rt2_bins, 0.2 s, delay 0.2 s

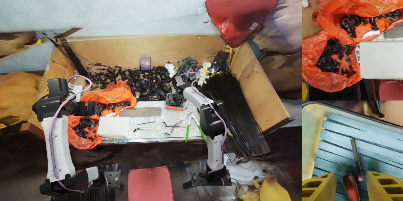R 457 -130 33, 24 15 -96, 17 -98 -11, 30. L 269 338 310, 46 1 -89, -1 -100 -2, 94. Camera -88 29 972, 51 -1 -86, -2 -100 0

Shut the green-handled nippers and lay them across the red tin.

0 128 128 128 128 128 128 175 128 128 128 128 128 128 0
